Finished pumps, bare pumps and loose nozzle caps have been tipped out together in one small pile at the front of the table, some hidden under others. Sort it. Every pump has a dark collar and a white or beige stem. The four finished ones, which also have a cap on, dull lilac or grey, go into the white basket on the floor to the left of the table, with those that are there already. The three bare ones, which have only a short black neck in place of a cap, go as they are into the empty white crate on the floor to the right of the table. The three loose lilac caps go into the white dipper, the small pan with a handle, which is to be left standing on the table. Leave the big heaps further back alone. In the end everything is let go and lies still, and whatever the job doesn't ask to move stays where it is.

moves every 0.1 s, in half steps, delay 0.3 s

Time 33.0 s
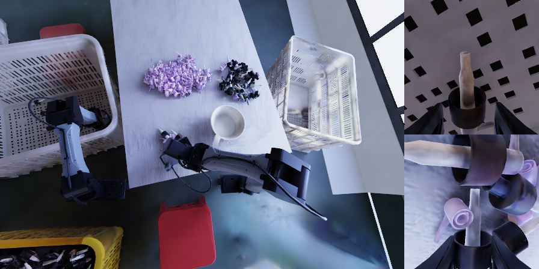C573 R498682286480590538450457575029 L381783324500600499599500489044

R564402503474514497490
R585426514472522499490
R591450518474524501490
R583476518478522499490
R569484519484518499490
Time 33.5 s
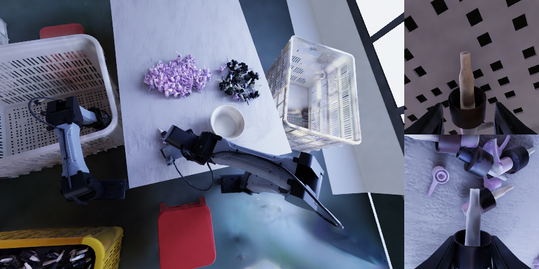C573 R503665288482593531455464582029 L381783324500600499599500489044

R540488508490510500490
R518490497494502502490
R502490490
R498490490
R498490492
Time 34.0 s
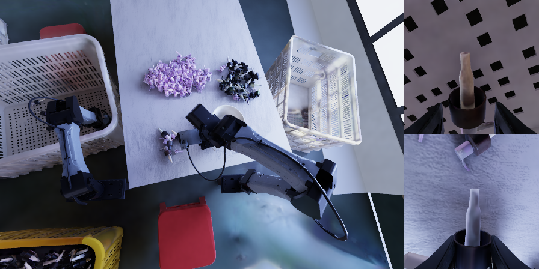C573 R517661295486596524470472591029 L381783324500600499599500489044

R500490492
R500492494
R498494496
R498496498
hold
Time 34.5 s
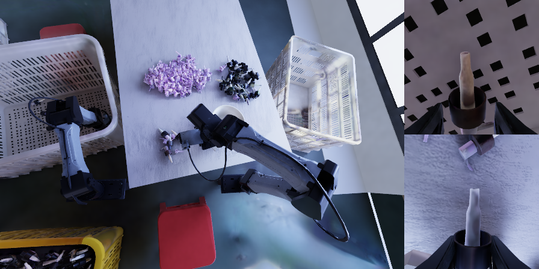C573 R518660294486596523469473591029 L381783324500600499599500489044

hold
R496498502
R496498502
R498498502
R498498502
R498498502
R498498502
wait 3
R532494503496506496490 L502486500
R566488507490512494490 L504472500502496500500
R605476517488524493490 L506454498502494500500
R631466526488532495490 L506440506504492500500
R645466530490536496490 L505426514506490502500
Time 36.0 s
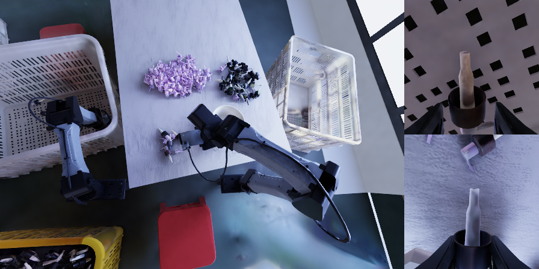C573 R519659294485596523470474592029 L381782323500600498599500489044

R649468533490536498490 L507416514508490502500
R653478535490538498490 L516400509506488502500
R650484539490538498490 L520388505506488502500
R650492539492538498490 L524376503506486500500
R648500543492540498490 L526370497504486500500
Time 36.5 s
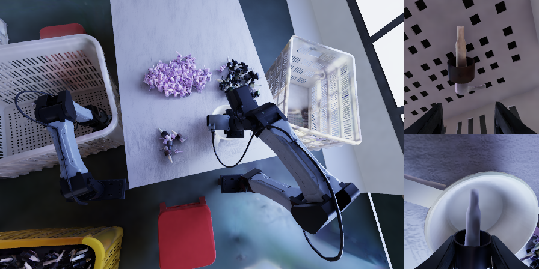C573 R546652304492597523498476597029 L383769321500600497600499494044

R650508541492542498490 L526370491500486500500
R650510543492542500490 L529372485498486498500
R652508543494544500490 L531374479496484498500
R652508545496546500490 L533376471494484498500
R650510545498548500490 L535376470494484498500
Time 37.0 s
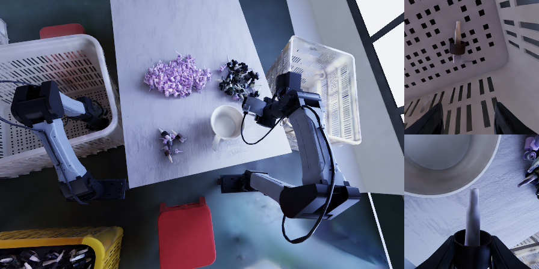C573 R579649314502597523531478592029 L387743322499600501600501501044

R652512545498550500490 L535376468492484498500
R656514545500552500490 L540378466492482498500
R658518543500556500490 L542380462492480498500
R658530541502562500490 L548382458490478498500
R658540541502566500490 L552386454490476498500
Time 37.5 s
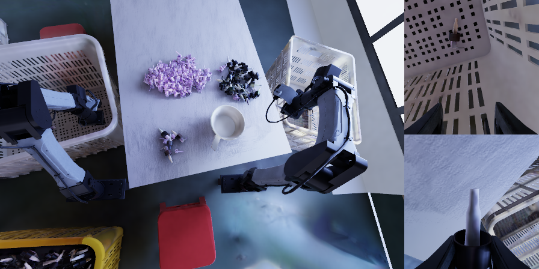C573 R611648324509598520560478577029 L392716321499600503600501509044

R654560541504572502490 L560390455488474497500
R654574541508576502490 L564392457490470500500
R645596536510580504490 L572396461492468500500
R639612534512582505490 L574398465494464502500
R623632531514582507490 L582408466494462502500
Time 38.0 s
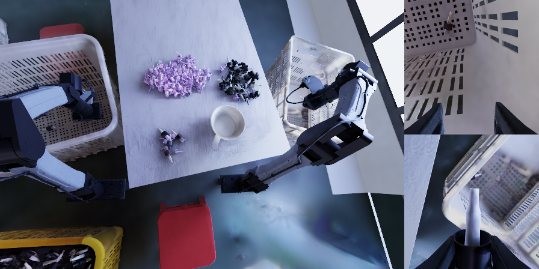C573 R643653335518596520584475547029 L402691318499600504598500520044

R609646529516582507490 L588418466494458502500
R585660522516578509490 L598434464494456502500
R573668517516576509490 L602444464496454504500
R556674510516572509490 L608458467496454502500
R544676506516570507490 L609468469498454502500
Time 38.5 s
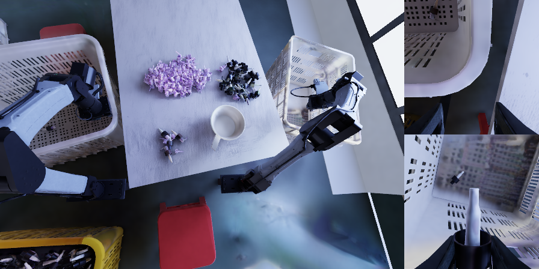C573 R666676343523596517597477502029 L420671314500600504594498535044

R528680499514568509490 L611480471498454502500
R516688491510564510490 L615490471498456502500
R507692482505560512490 L615504473496458502500
R501688476501556514490 L615520473494460504500
R505654480502548510490 L603528475492464506500
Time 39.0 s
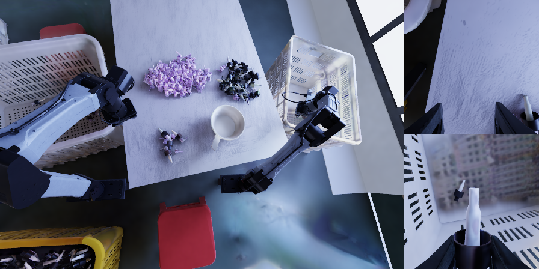C573 R673707346522596516592485463029 L446663307502600503586497552044

R509622484502542506490 L595530478494468504500
R511592486502534502490 L577528483496472504500
R509580484502528502490 L565528487496476504500
R507572482500522502490 L554526492498482504500
R505568480498518502490 L546526494498488504500
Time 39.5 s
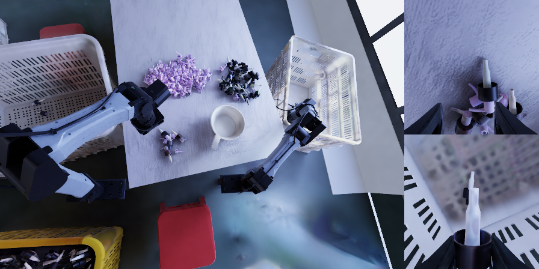C573 R671738344517598511579493440029 L470665301502600501577498564044

R501554478496514502490 L528522499498492504500
R497544474494510502490 L516518503500496504500
R497534472494508504490 L506514506
R497532472494506502490 L504512508
R497532474494506502490 L504514508
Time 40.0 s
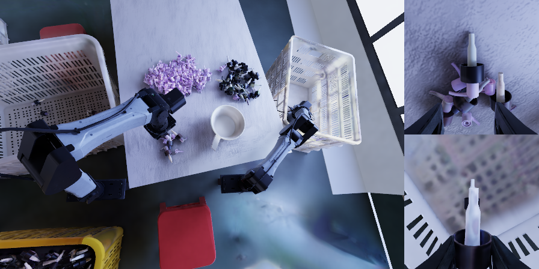C573 R673745346519597512574494433029 L479667298501600499572500569044

R497532472494506502490 L504512508
R497532472494506504490 L502512506
R495530476494504504490 L500508504
R493522484494502502490 L500504504
R496506496 L498500504
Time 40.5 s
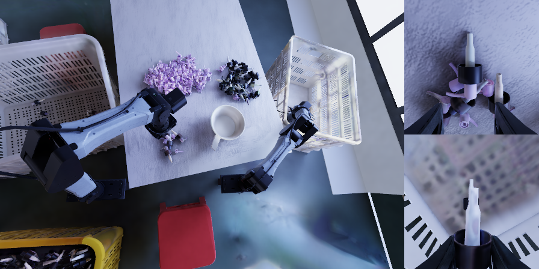C573 R673746345519597512573494432029 L480668298501600498571501570044

R502492504 L498500504
R504490504
R502490504
R502490504
R502490504
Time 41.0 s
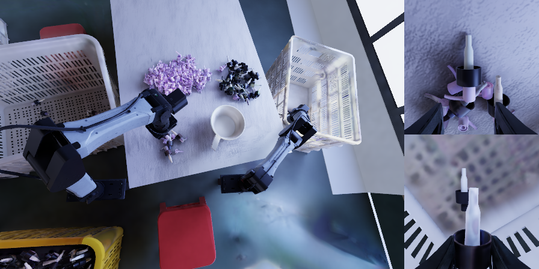C573 R672750341518598508571493430029 L480669299500600499571501570044

R502490504
R502490504
R502490504
R502490506
R504490506
R504490506
R504490506
R504490506
R504490506
R506490506
R504490506
R502494504
R502496504
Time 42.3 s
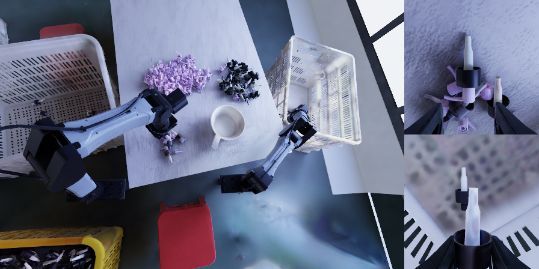C573 R672750341518598508571493430029 L480669299500600499571501570044

hold
hold
hold
R500500502502500500516 L504516502500500498500
R500500502502500500516 L510530506502500496500
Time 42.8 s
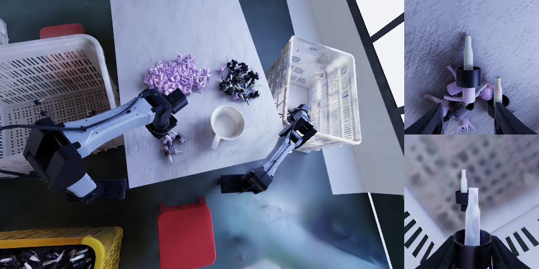C573 R673749341518598508571493430029 L480669299500600499571501570044

R500500502500500500512 L508542504
L502550498
L500546496
L502542498
L502536500500500498500
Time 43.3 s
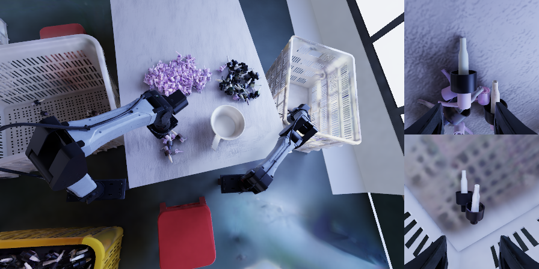C573 R673749341518598509571493430044 L480672300500600500571500570044

L502534498
R498504498 L500532496
R496506496 L498530496
R496508494 L496528494498500502500
R496508496 L496526492
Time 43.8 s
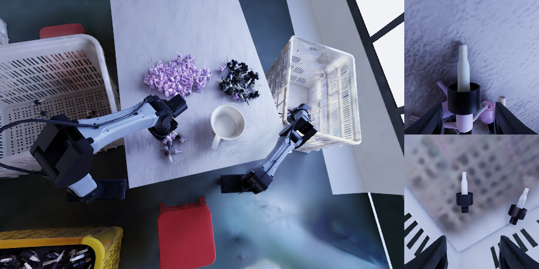C573 R673748342519598509571493430044 L480679300500600500571500570044

R496508496 L496522492
R496508496 L494516492
R496506496 L496510494
R496506496 L496510494
R496506496 L496508494
